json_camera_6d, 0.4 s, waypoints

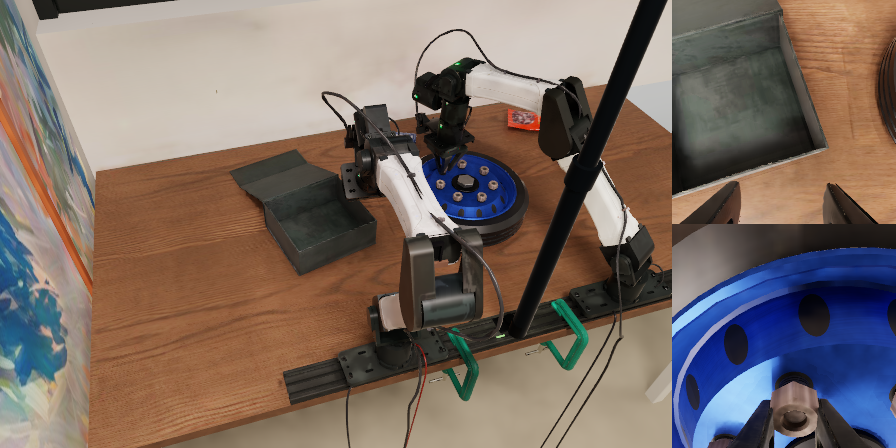R 263 -139 1298, 1 71 70, 88 -34 34, 20. L 53 -73 1065, -13 12 98, 98 -14 14, 38. Camera 912, 0 -71 -70
{"right": {"position": [0.263, -0.139, 1.298], "rotation": [-0.478, -0.614, 0.628, 0.878, -0.339, 0.338], "gripper": 0.020}, "left": {"position": [0.053, -0.073, 1.065], "rotation": [-0.152, -0.983, 0.105, 0.980, -0.137, 0.143], "gripper": 0.038}}

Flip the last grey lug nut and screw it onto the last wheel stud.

{"right": {"position": [0.261, -0.134, 1.302], "rotation": [0.480, -0.609, 0.632, 0.877, 0.329, -0.349], "gripper": 0.013}, "left": {"position": [0.053, -0.073, 1.065], "rotation": [-0.152, -0.983, 0.104, 0.980, -0.137, 0.143], "gripper": 0.038}}
